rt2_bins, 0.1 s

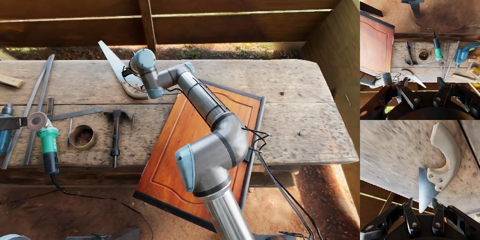R 841 251 78, 51 41 -76, -63 77 0, 62. L 371 419 423, 49 -2 -87, 0 100 -2, 88. Camera 178 -1 814, 44 0 -90, -1 -100 0

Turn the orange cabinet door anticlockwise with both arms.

0 134 102 129 127 130 120 74 128 128 128 128 128 128 0
